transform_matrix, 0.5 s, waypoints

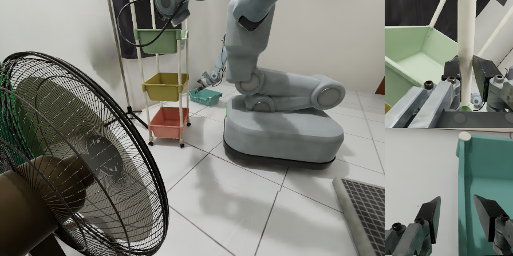R 338 -599 131, 61 -42 -68, -45 -88 14, 39. L 345 187 734, 35 -94 -2, -80 -31 51, 15. Camera 76 1033 657, 16 -85 -50, -98 -19 0
right matrix: 0.652 -0.453 0.608 0.338 -0.224 -0.881 -0.416 -0.599 0.724 0.135 -0.676 0.131; gripper: 0.039
left matrix: 0.486 -0.802 0.347 0.345 0.163 -0.307 -0.938 0.187 0.859 0.512 -0.018 0.734; gripper: 0.015

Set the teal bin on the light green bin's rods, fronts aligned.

right matrix: 0.644 -0.502 0.578 0.342 -0.247 -0.851 -0.464 -0.615 0.724 0.156 -0.672 0.107; gripper: 0.040
left matrix: 0.484 -0.803 0.347 0.345 0.163 -0.307 -0.938 0.187 0.860 0.510 -0.017 0.735; gripper: 0.000
